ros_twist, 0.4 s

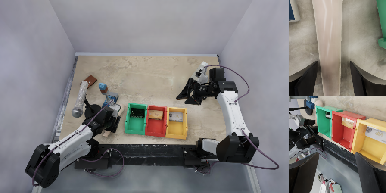R 234 -188 232, 31 67 -67, 0 -71 -71, 71. L 160 216 17, 49 -22 -85, -40 -91 0, 58. Camera -161 14 972, 48 0 -88, 1 -100 0

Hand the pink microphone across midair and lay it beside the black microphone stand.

right_twist: {linear: {x: 0.000, y: 0.000, z: 0.000}, angular: {x: 0.00, y: 0.00, z: 0.00}}
right_gripper: {position: 0.072}
left_twist: {linear: {x: -0.007, y: 0.002, z: 0.123}, angular: {x: 0.02, y: 0.01, z: -0.01}}
left_gripper: {position: 0.064}
